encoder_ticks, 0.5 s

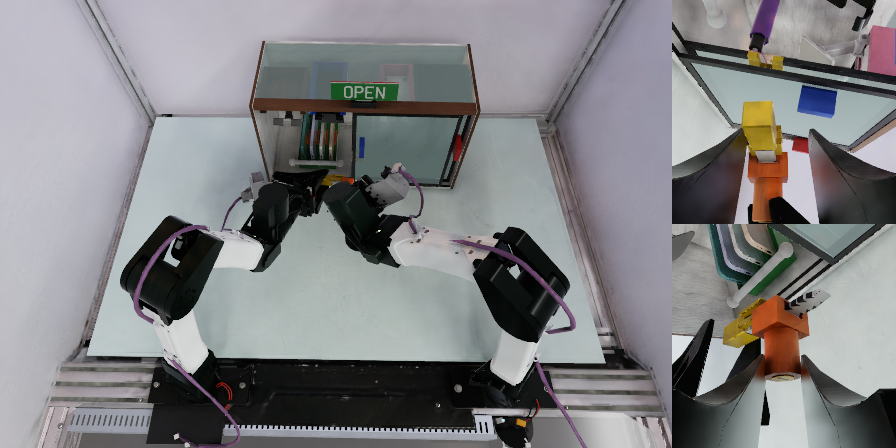R joints 50 103 66 2 44 74, 381 8 149, 91 0 -41, -30 -68 -67, 23. L joints -28 104 41 50 -7 -95, 426 63 144, 92 -35 -20, 21 -1 98, 43. Camera -169 6 955, 51 2 -86, 2 -100 -2
2617,3219,2798,2066,2551,2889,23,1724,3226,2519,2615,1966,963,43

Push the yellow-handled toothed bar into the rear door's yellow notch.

2616,3221,2797,2067,2549,2889,0,1728,3245,2521,2612,1961,948,0
